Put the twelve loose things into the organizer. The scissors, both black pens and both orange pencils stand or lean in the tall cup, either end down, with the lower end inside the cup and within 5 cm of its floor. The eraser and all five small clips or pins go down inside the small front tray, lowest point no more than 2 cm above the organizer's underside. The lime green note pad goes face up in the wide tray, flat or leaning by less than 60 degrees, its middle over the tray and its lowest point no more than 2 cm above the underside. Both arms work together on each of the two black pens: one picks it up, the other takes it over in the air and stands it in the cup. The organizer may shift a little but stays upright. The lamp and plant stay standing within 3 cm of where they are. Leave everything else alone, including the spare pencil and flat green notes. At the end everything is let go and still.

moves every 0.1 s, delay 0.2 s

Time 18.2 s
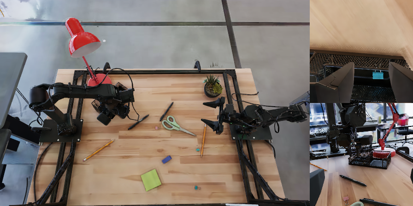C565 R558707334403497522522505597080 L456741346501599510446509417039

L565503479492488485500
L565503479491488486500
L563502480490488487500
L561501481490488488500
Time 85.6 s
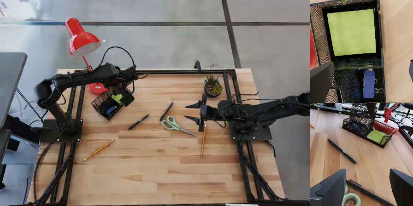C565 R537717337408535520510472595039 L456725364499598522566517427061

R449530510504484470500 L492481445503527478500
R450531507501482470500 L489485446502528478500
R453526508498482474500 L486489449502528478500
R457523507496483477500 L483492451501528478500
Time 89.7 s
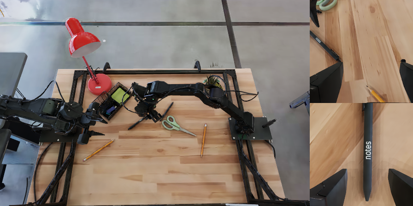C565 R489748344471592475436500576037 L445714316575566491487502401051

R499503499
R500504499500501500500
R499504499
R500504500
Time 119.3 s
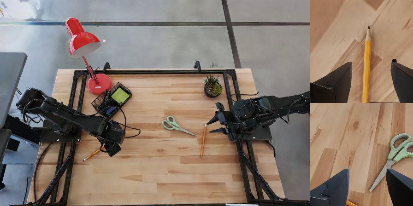C565 R565712316425564483477498597034 L443747309497600503559504420035

L499515501
L500510501
L501504500500500499465
L500502500500500499465
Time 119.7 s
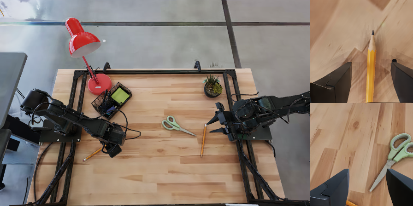C565 R565712316425564483477498597034 L443753309496600503559505419035

L500500500500500500478
L500500501500500500493
L499500501500500500493
L500501500500500500493
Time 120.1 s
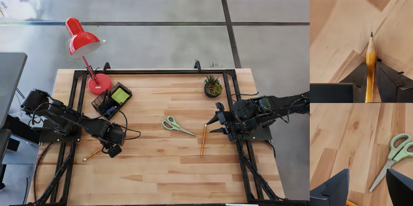C565 R565712316425564483477498597034 L443754309497600503559504419007

L500492500
L499483500
L502472500
L502465500
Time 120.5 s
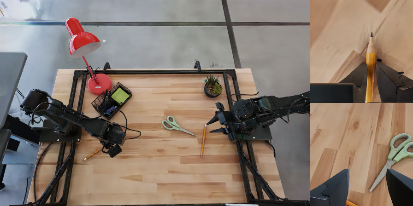C565 R565712316425564483477498597034 L443751309497600503559504419007

L501477500
L500493500
hold
hold
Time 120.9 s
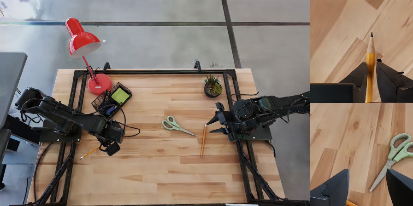C565 R565712316425564483477498597034 L443743309497600503559504419007

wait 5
L502490507502501495494
L503482514504502491494
L504468529508502483494
L506456539512502477494
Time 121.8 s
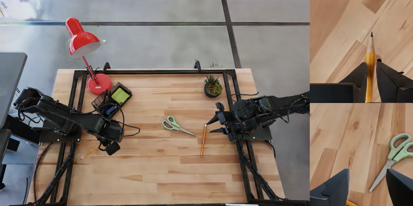C565 R565712316425564484477498597034 L444740311501600504558503419007

L507448544515500475494
L506449545517499476493
L507448545518496477494
L507448546519494478493
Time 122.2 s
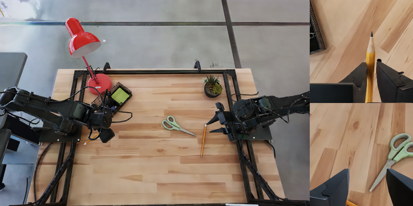C565 R565712316425564484477498597034 L445723326531593521557500418007

L506448545520492480493
L505448546521489481494
L499453546522486481494
L493459545522484482493
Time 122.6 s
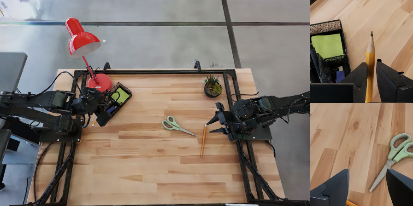C565 R565712316425564484477498597034 L448701346553567552566505425007

L476476544522481484494
L461489543521478485493
L467509528515483490494
L480524515508489495494
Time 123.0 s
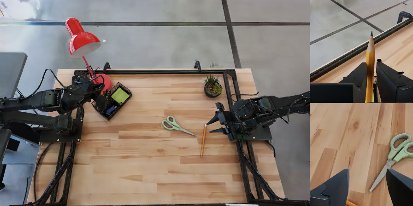C565 R565712316425564484477498597034 L442690361550537578582507443007

L491535504503496498493
L496540500
L498540498
L498537498
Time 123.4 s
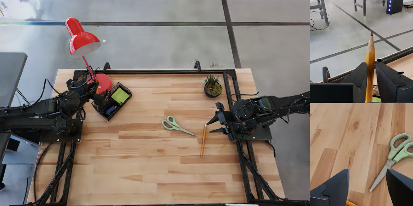C565 R565712316425564484477498597034 L434700367542525587589506456007

L499529499
L499522499
L499513500
L499508500
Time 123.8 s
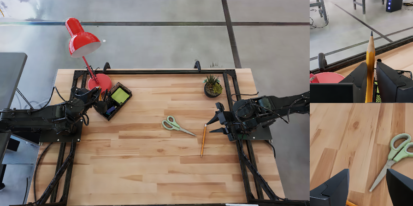C565 R565712316425564484477498597034 L434713366542525587589507455007

L500504500500500500524
L500503500500499500524
L500501500500500500518
hold
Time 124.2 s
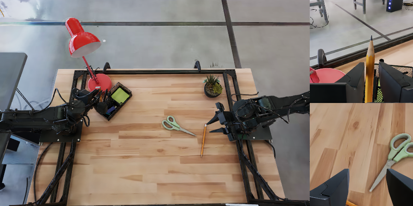C565 R565712316425564484477498597034 L434716366542524587589506456019

hold
hold
hold
hold
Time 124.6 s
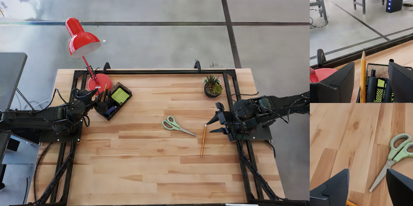C565 R565712316425564484477498597034 L434716366542524587589506455030

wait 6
R500504497503496497500 L498498497499499500500
R500509495506493494500 L496497493498498501500
R500516492512485489500 L493492486499500501500
R501522489517480485500 L491489479
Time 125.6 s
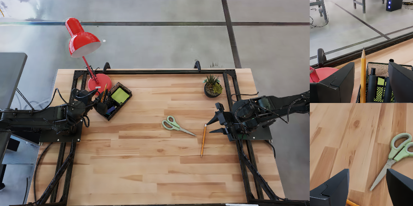C565 R565713315428567483473495596034 L433715364541526587590506456030

R502527486519476483500 L497492474498512505500
R502528486518475483500 L502496472495522508500
R502528488517474483500 L509501467492529514520
R502528487517473483500 L512501463490531515520
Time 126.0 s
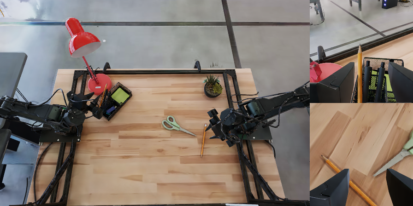C565 R566724310451585482442483580034 L431712355552532579581509442030

R502527487516473483500 L513502460491532515513
R502527486514473482500 L515502457491533515500
R502526488512474483500 L516503454491533513500
R503526489511474483500 L516503452491533511500
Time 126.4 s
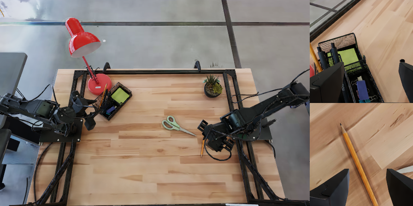C565 R568736305481598490413488548034 L436713340571553546546514412050

R502519492508481488500 L516503450492534508500
R501512495505488492500 L516501453492532505500
R500505497502495496500 L512501466494524503500
L508500477496516501500
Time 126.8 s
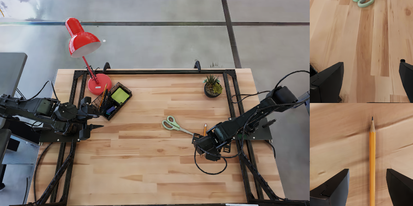C565 R569743302499600498403500522034 L442713324576564509506507400050

L504500490498507500500
L502499497
hold
hold
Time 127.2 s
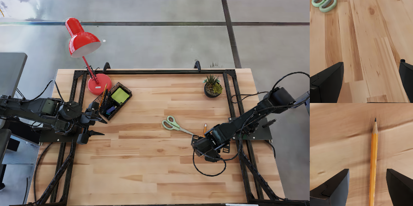C565 R569744301501600499402502520034 L444713316575565491486502401050

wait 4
R500502500
R499504500
R499505499
R498504500
R498504500
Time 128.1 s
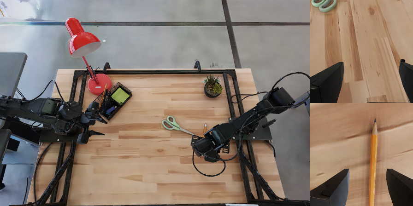C565 R569745301501600499402502520034 L445713316575565491486502401050

R498504499
R499504498
R499504499500501500500
R498504499
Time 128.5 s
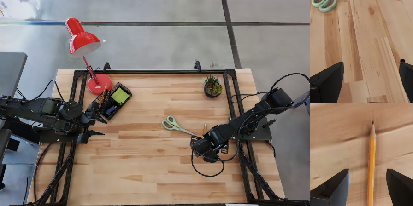C565 R568746301501600499402502520034 L445713316575565491486502401050

R499505500
R499505500
R499505500
R498503499
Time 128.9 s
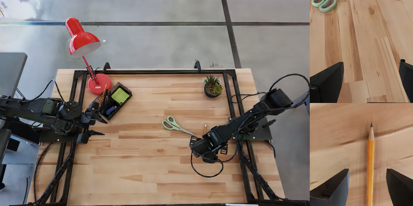C565 R568748301501600499402501521034 L445713316575565491486502401050

R498504499
R499505499
R499504499
R499504500
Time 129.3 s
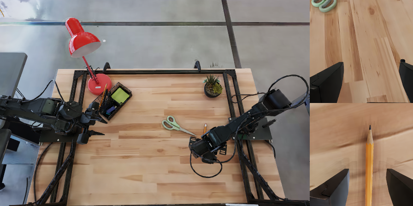C565 R567750300501600499402501521034 L445713316575565491486502401050

R500504500
R500505501
R500503500
R501504500
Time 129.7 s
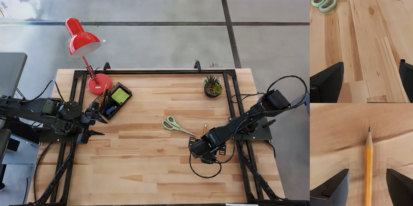C565 R567751300501600499402501521034 L445713316575565491486502401050

R501504500
R500505500
R500504500
R500503500
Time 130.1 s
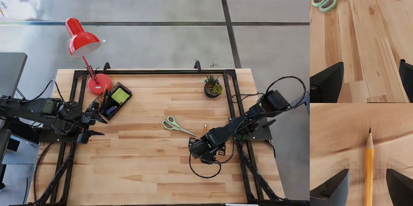C565 R567753300501600499402501521034 L445713316575565491486502401050

R499503500
R500505500
R501504500
R500500500
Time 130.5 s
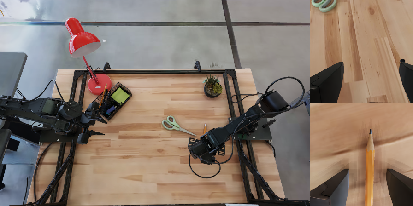C565 R567754300501600499402501521034 L445713316575565491486502401050

R500500500
R500500501
hold
R501500500
